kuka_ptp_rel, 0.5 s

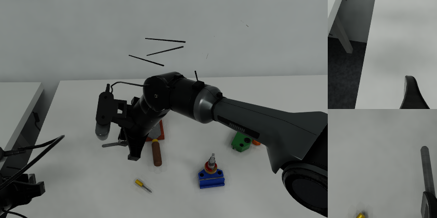R joints 46 131 -112 19 49 -56, 364 140 105, 13 52 -85, 99 0 15, 6. L joints 14 61 -18 -42 9 44, 261 337 122, 69 8 -71, 12 -99 0, 35. Camera 25 29 580, 67 2 -74, -2 -100 -5

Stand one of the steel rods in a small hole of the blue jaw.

R: PTP_REL {A1 2.92, A2 -3.33, A3 1.66, A4 -15.54, A5 8.89, A6 -3.32}
R: GRIP(0.0)
L: GRIP(35.3)
